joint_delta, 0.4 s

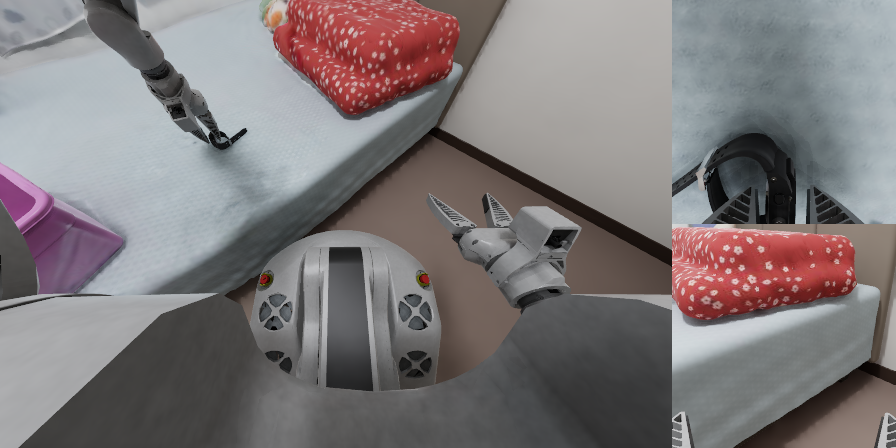R joints -148 6 8 -168 6 0 7, 287 -258 121, 94 0 -34, 0 -100 1, 119. L joints -67 -4 -139 -69 -19 -43 22, 611 462 35, 28 12 -95, -38 92 0, 30. Base. Head 0 62. Camera 35 25 482, 46 0 -89, 0 -100 0

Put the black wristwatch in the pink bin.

L501498499493499504499477 B500500500
